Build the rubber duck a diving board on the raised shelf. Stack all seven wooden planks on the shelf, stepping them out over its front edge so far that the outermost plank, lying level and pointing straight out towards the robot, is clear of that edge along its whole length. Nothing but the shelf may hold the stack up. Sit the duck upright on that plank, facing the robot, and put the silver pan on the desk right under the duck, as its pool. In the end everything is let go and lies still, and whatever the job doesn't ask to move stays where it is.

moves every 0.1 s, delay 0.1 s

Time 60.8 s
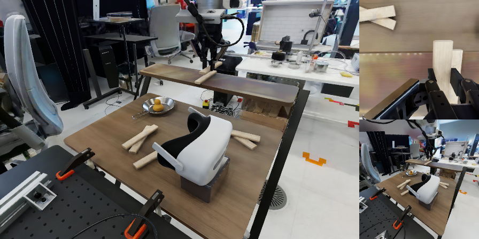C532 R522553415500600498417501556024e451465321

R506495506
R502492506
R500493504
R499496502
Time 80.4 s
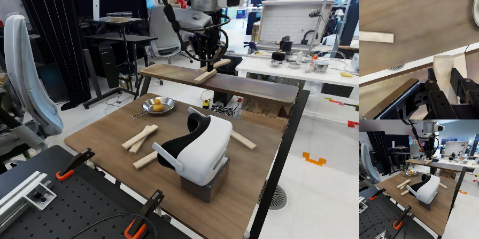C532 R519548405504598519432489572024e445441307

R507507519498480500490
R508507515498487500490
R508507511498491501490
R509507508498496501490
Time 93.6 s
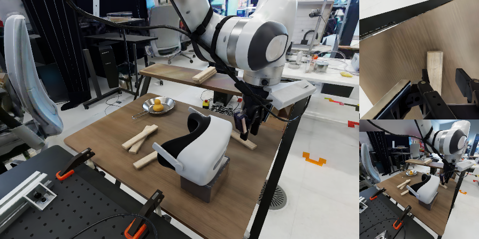C532 R548589365498600499417498445040e470463300

R505512503
R505511503
R505511504
R505509504
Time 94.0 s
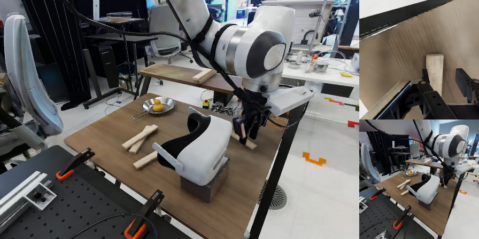C532 R547593365498600499417498445040e471465300

R506509505
R506509505
R507507505
R507505505
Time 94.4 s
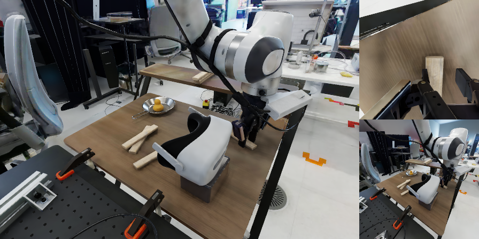C532 R547595365498600499417498445040e471466300

R507504505
R507503505
R507503505
R507503505
R506503504
R504502503
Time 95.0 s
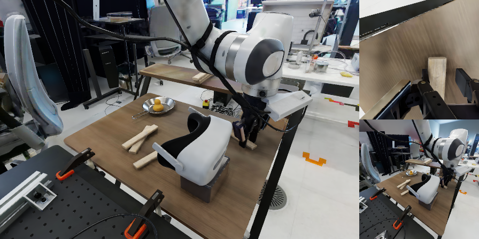C532 R548596365499600500417499445040e471467301

R502501502
hold
hold
hold
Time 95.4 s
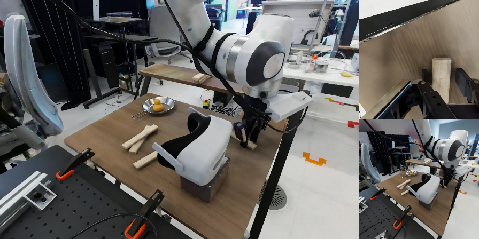C532 R549596366500600500416500445040e472468301

hold
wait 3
R499499499500500500460
R499499500500500500460
R499499500500500500463
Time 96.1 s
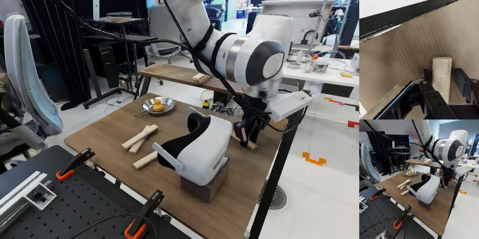C532 R549596366500600500417500445032e472468301

R499499500500500500473
R499499499500500500476
R499499499500500500476
R499499499500500500476
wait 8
R498493498
R498487497
R495470497
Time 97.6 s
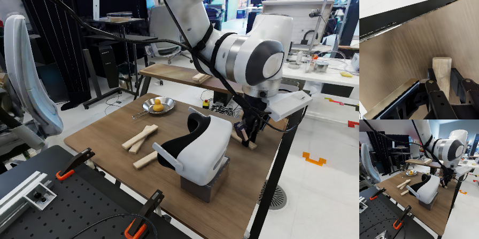C532 R549596366500600500417500445024e471467301

R492454497
R486437502
R480426507
R474421512499501503490
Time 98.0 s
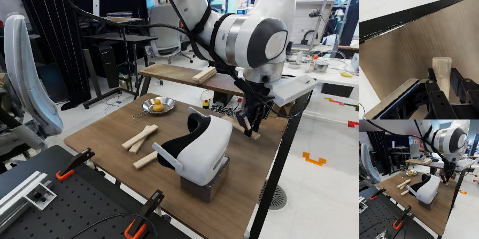C532 R549584367503600501417503444024e468460299

R470420516499501504490
R465427524499505504490
R462434532500509504490
R462452535500521504490
